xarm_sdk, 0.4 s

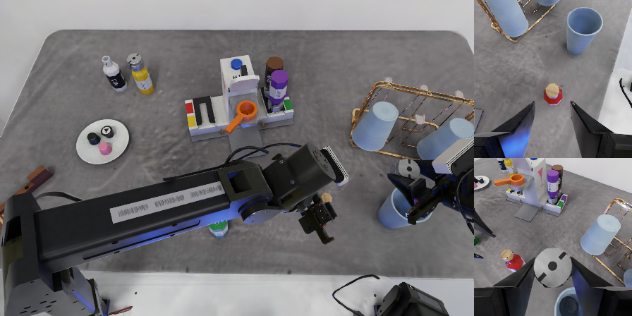R 233 -289 223, 64 46 -62, 58 -81 0, 39. L 201 -143 170, 25 -56 -79, -91 -42 1, 45. Camera -1 -3 726, 46 2 -89, 2 -100 -1
right.set_servo_cartesian([232.8, -288.9, 223.1, -179.6, -51.9, 35.2])
right.set_gripper_position(355)
left.set_servo_cartesian([201.5, -143.4, 169.6, 179.5, -38.0, -64.9])
left.set_gripper_position(410)

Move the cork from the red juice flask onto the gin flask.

right.set_servo_cartesian([232.7, -288.9, 222.8, -179.5, -51.9, 35.1])
right.set_gripper_position(0)
left.set_servo_cartesian([207.4, -155.1, 156.6, 179.5, -38.3, -65.0])
left.set_gripper_position(400)
